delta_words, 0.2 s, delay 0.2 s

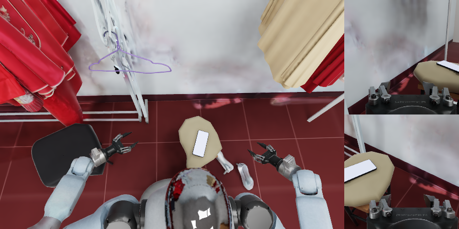R 439 1043 255, -40 64 66, 83 -7 56, 66. L -212 1053 311, 75 30 59, 62 2 -79, 66. Camera 1631, 0 92 39, 100 0 0

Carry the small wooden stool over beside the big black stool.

R left 31 down 41 near 9 tipnear 1 tipright 1 close 1 L right 28 down 43 away 16 tipnear 1 cw 4 close 1
